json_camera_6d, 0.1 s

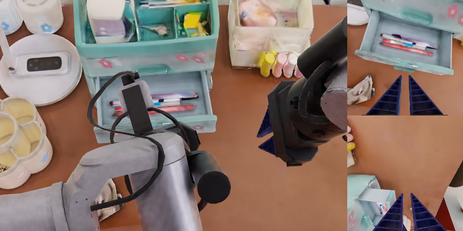R 146 41 774, -19 29 94, 10 96 -27, 17. L -27 37 791, -7 -20 98, 94 -33 0, 15. Camera 859, 0 -44 -90
{"right": {"position": [0.146, 0.041, 0.774], "rotation": [0.977, -0.043, 0.211, 0.101, 0.957, -0.271], "gripper": 0.017}, "left": {"position": [-0.027, 0.037, 0.791], "rotation": [-0.326, -0.921, -0.212, 0.943, -0.333, -0.003], "gripper": 0.015}}

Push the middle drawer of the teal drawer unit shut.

{"right": {"position": [0.146, 0.041, 0.774], "rotation": [0.977, -0.042, 0.211, 0.100, 0.957, -0.272], "gripper": 0.016}, "left": {"position": [-0.028, 0.047, 0.800], "rotation": [-0.142, -0.955, -0.261, 0.987, -0.155, 0.030], "gripper": 0.015}}
